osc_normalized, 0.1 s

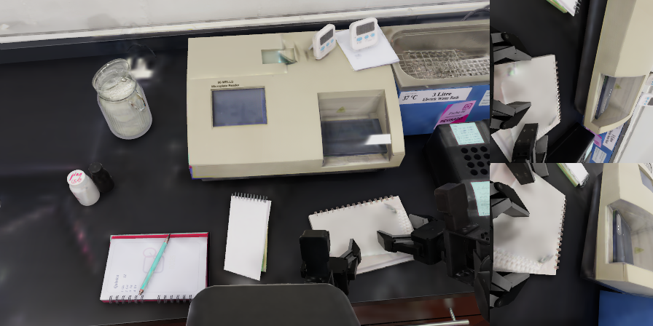R 388 -279 19, 59 49 -64, 49 -85 -20, 86. L 345 -146 26, 82 -28 -49, -14 -94 30, 67. Camera 5 7 859, 54 3 -84, 2 -100 -3

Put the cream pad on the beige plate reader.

[0.001, 0.000, 0.013, -0.002, -0.002, 0.006, -0.55, 0.002, 0.000, 0.012, 0.000, 0.000, 0.000, -0.20]
